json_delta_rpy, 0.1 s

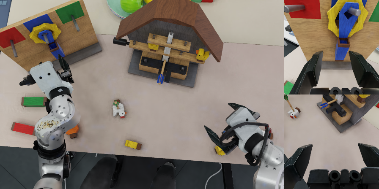R 262 -237 142, 59 54 -60, 72 -69 8, 82. L 374 206 155, 85 43 -30, 47 -88 6, 47. Camera 141 -49 820, 24 2 -97, 7 -100 0

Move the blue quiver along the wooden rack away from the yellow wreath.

{"left": {"position": {"x": 2.0, "y": -2.1, "z": -1.3}, "rotation": {"roll": 0.5, "pitch": 0.2, "yaw": 0.3}, "grip": 0.58}}
